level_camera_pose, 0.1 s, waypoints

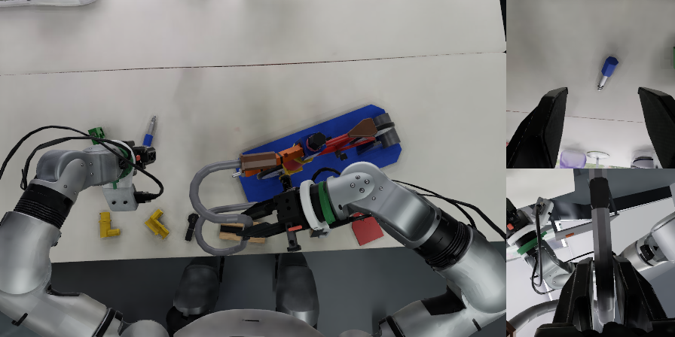R -21 597 8, -89 37 -25, 17 -25 -95, 12. L -221 765 141, 8 95 29, -100 9 -1, 50. Camera 862, -1 99 15, 100 1 0
R495649252411537475517475405012 L445691285508595529400509499050

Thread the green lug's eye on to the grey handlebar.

R495649252411538473518475405000 L434696287498596529402503483050
